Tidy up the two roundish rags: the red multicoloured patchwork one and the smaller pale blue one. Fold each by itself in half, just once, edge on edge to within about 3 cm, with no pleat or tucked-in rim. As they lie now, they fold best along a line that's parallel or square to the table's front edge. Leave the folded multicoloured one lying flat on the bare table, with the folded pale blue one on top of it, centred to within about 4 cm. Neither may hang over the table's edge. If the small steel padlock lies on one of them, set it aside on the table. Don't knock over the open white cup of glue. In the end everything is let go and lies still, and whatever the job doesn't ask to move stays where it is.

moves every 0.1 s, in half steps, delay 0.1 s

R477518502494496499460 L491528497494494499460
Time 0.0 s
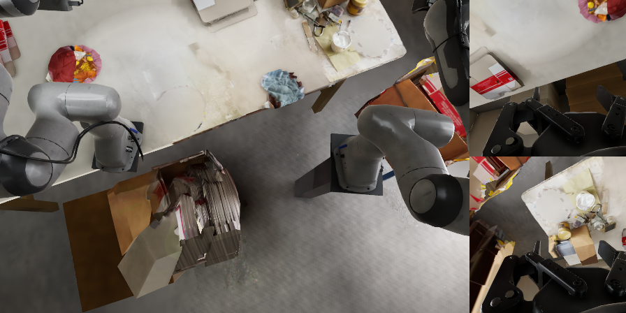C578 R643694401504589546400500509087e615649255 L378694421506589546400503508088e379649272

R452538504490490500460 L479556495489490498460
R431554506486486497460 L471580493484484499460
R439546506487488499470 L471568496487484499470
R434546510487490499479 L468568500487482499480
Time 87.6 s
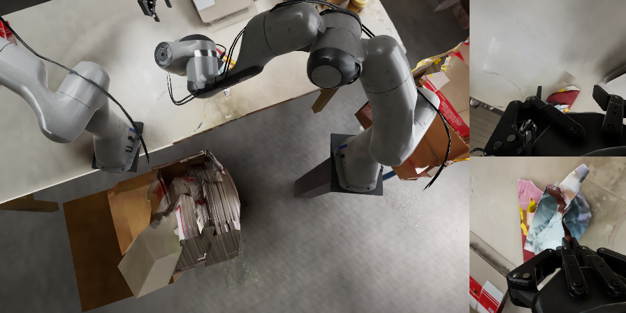C578 R473775394528591532442542430009e561663350 L431754443525593472548513587080e332663379

hold
hold
hold
L524516493505504504460
L549532486509508506460
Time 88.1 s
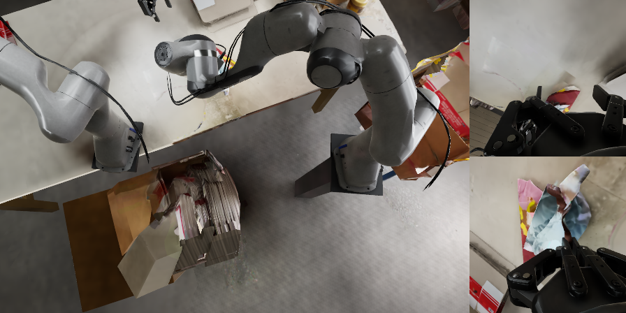C578 R473775394528591532442542430009e561663350 L432754443525593472548513587079e333663379

L570548478514512510460
L559540483511510509460
L560542485512510511460
L560544488514512510464
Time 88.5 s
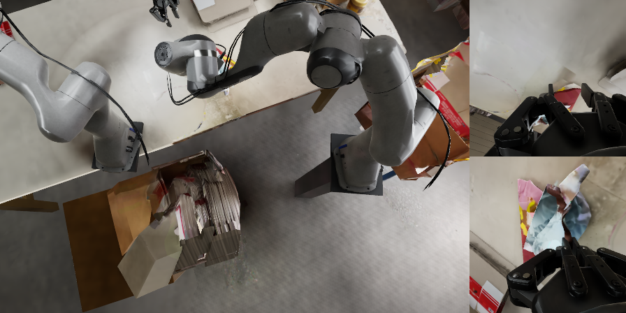C578 R473775394528591532442542430009e561663350 L440759440522594476552509585043e336663383

L566550486515512511474
L549538490512510511484e559478529
L554540490512510511493e568476531
L558542492515512511500
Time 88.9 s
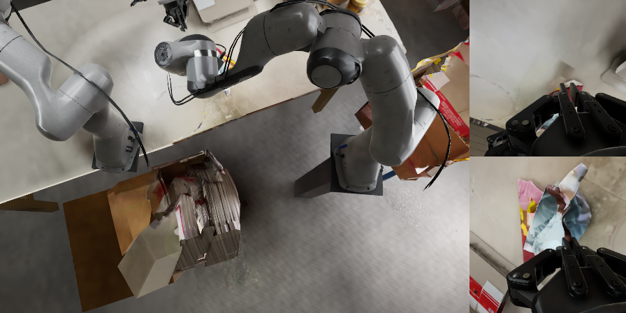C578 R473775394528590532443543430009e561663350 L449765436518596480556506582012e343662388

L565550489519512514500
L550538492515510511500
L554542490514510513500
L555546491515510511500
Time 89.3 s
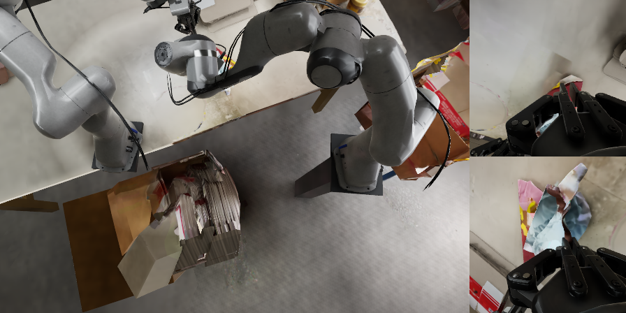C578 R473775394528590532443543430009e561663350 L458771434514598486561503579012e352660392

L559552493517512510500
L551558493511508509500
L539558497507504507500
L527560503505502504500e554514526
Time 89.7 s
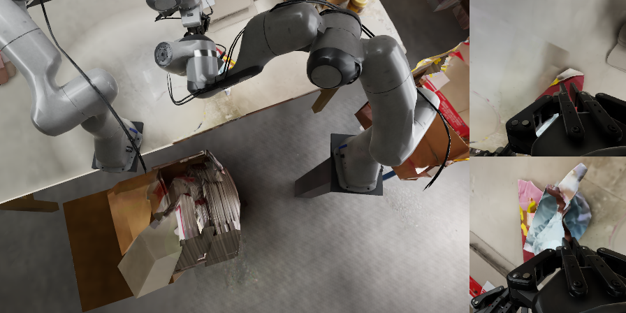C578 R473775394528590532443543430009e561663350 L466779431509599491565501576012e360660396

L518564505e544518525
L512548506
L509530506
R506500501500490500492 L511516505
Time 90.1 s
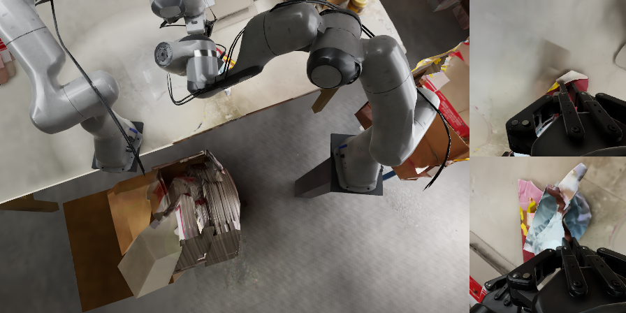C578 R473775394528590532443543430009e561663350 L467786430509599492565500576012e365662399

R511500505500482500492 L509512503
R516500509501474502492 L509512503
R521500510499470503492 L508512502
R527498511499470503492 L506510498
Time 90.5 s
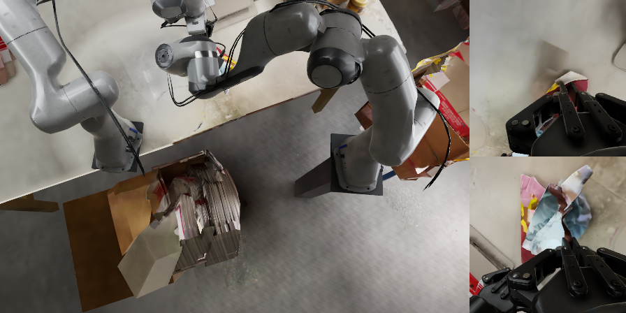C578 R473775394527590534449543426009e561662350 L468787431509599493565499576012e366662399

R532498512499470503492 L503506498
R535498512499470503492 L501504494
R537498511498472504492 L498504494
R537498511498472504492 L498504494
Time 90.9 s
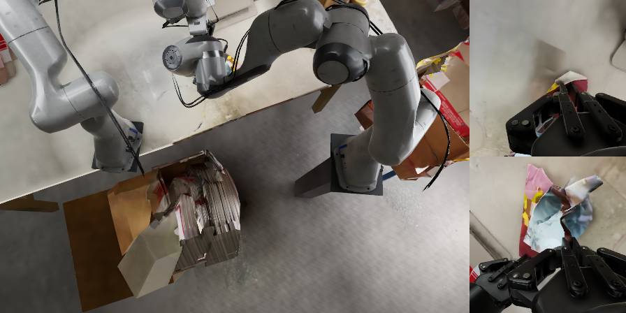C578 R474775396522590538460543419009e564659351 L469787432508599494565499576012e367662400

R537498511499474503492 L498504494
R533500506499480503492 L498504494
R532500504499480503492 L498504494
R531502503499480503492 L498502494
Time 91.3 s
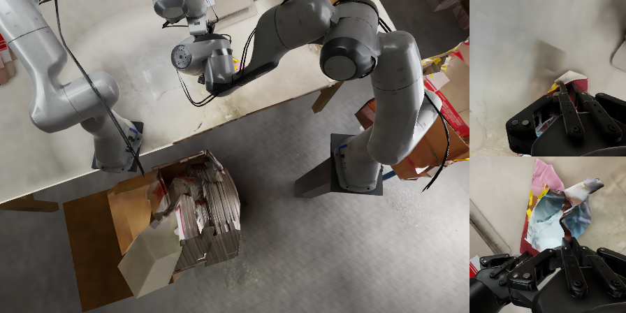C578 R477775399517590540469543415009e567656352 L469787432508599494565499576012e367662400

R530502501498484504492 L498502494
R527502501498488504492 L498502494
R523502498498494504492 L498502494
R519502496 L498502494
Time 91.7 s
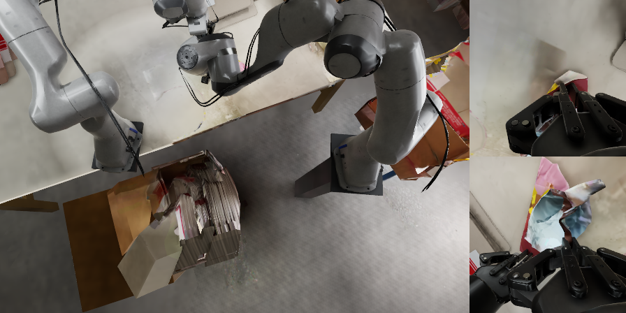C578 R478775399514590541475543413009e569654352 L469787432508599494565499576012e367662400

R518502495 L499502496
R517502496 L499502496
R517502496 L499502496
R515502497 L499502496
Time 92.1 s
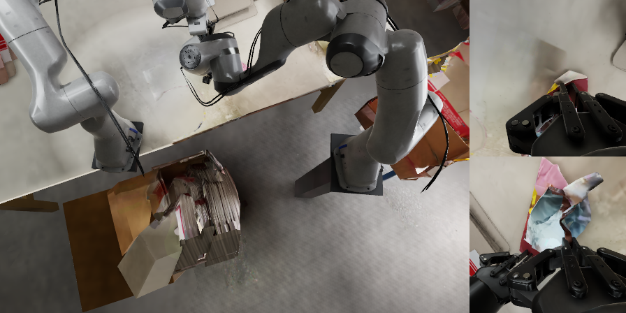C578 R479775399513590541476543413009e570653352 L469787431508599494565499576012e367662400

R509502496 L498502497
R503502498 L498502497
L498502497
R496500498 L498502497
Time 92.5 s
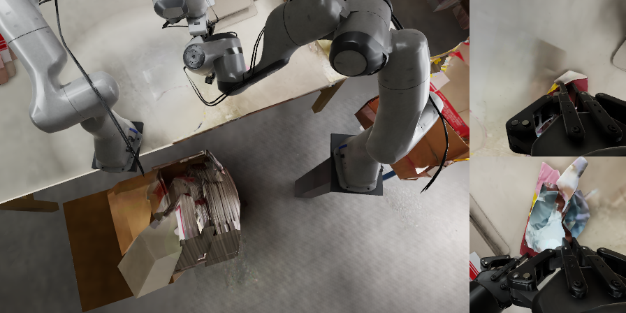C578 R481775399512591540476542412009e572651352 L469787431508599494565499576012e367662400

R494500499 L498502497
R496500501 L498502497
R496500501 L498502497
R496500501 L498502497
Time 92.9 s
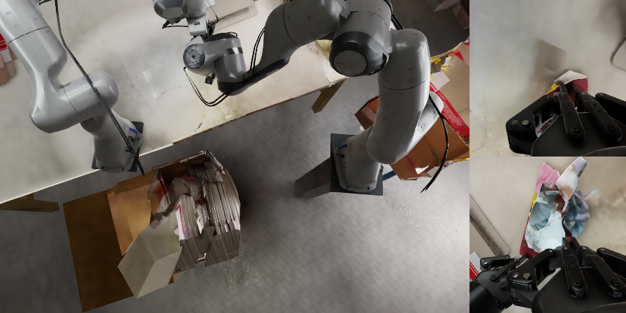C578 R481775399512591540476542413009e572651352 L469787431508599494565499576012e367662400

R496500501 L498502497
R496500501 L498502497
R496500501 L498502497
R496500501 L498502497
R496500501 L498502497
R496500501 L498502497
R496500501 L498502497
R496500501500500500537 L498502497
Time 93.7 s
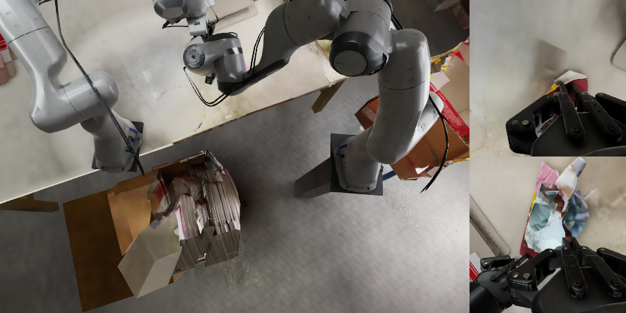C578 R481775399512591540475542413009e572651352 L469787431508599494565499576012e367662400

R496500501500500500537 L498502497
R496500501500500500535 L498502497
R497500502502500499526 L498502497
R497500502502500499517 L498502497
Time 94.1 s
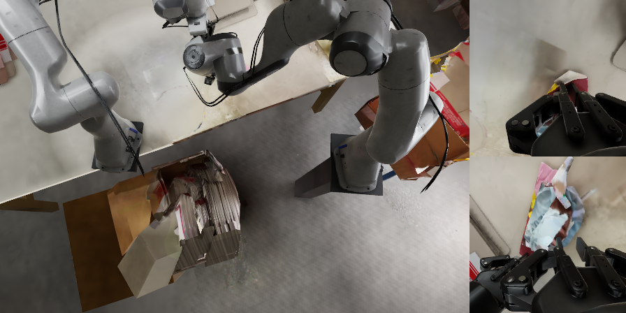C578 R481775399512591540475542413032e572651352 L469787431508599494565499576012e367662400

R498500501502500499509 L498502497
L498502497
L498502497
R502498503 L498502497
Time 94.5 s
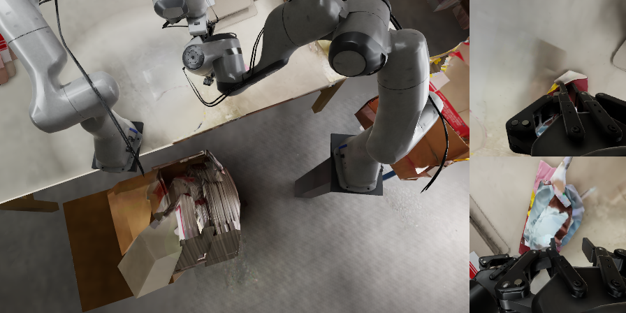C578 R480775399512591540476542413046e571652352 L469787431508599494565499576012e367662400

R504498502 L498502497
L498502497
L498502497
L498502497
R498460494488500504500 L493456500
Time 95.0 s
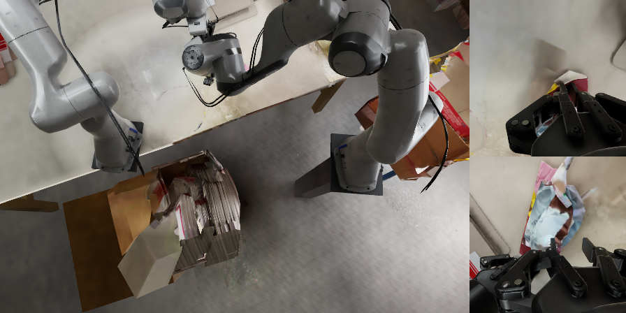C578 R481775399513590541476543413046e572651352 L469787431508599494565499576012e367662400

R496422483477500509500 L486412505
R502398503465508512500 L460380520489500491500
R514386527460514516500 L432362540484502480500
R526392552458520517500 L405366556477502470500e373482430
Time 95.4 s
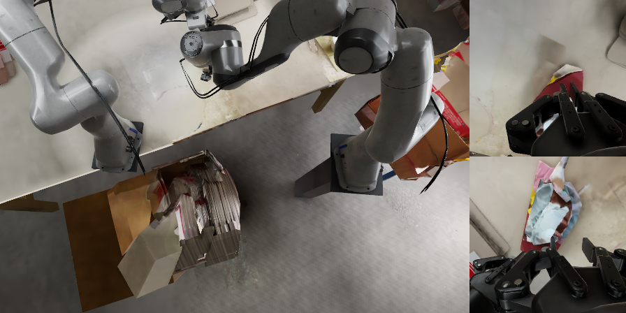C578 R479767399510594531471533410046e575649353 L468779431510599490565501576012e362661397

R529404563458522517500 L390376559473502465500e366504430
R527412564455524516500 L392382555470502460500
R521416561455524516500 L406380553468502457500
R510440535466516514500 L447406539478504464500
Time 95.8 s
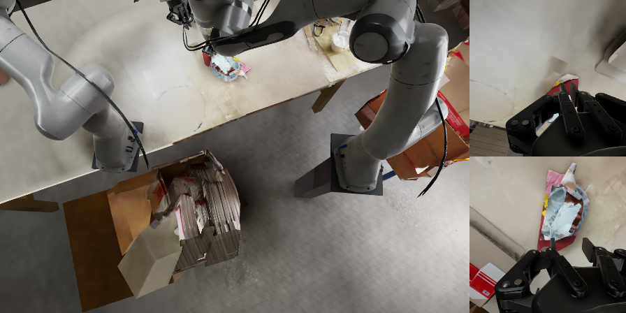C578 R484752410505599512456513411046e583646357 L451763440524594477564503577012e345661388

R496466512478506510500 L481434525487504475500
R488488489486500507500 L508458509495506486500
R485500479489496505500 L518466502497506492500
R488500479491496504500 L513468505499506496500
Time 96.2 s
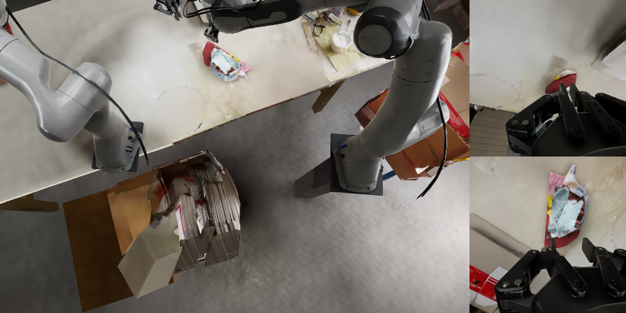C578 R486746416502600504450505413046e586646359 L445757443535589470563501577012e335666385

R491498487492498503500 L507468510
R495496493495498503500 L499474513
R499496498 L495484511
L493494507
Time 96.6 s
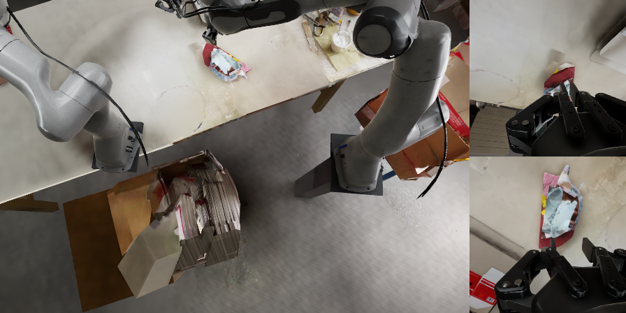C578 R484747413501600501451501413046e586646360 L447753443536588468565500576012e336667386

L492502503
L493504500
L494504499
L494504499
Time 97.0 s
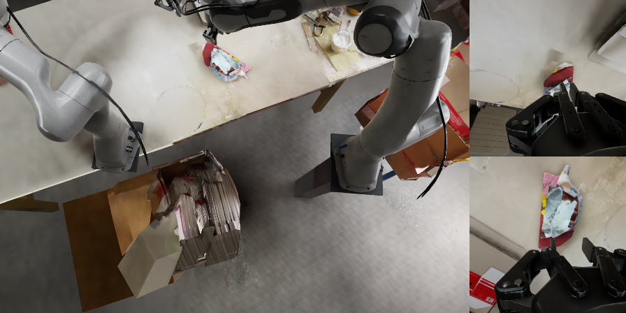C578 R484746414500600500451500413046e586646360 L447752444536588468566500576012e336667386

L496504501
L497504499
L499506498
L499504498
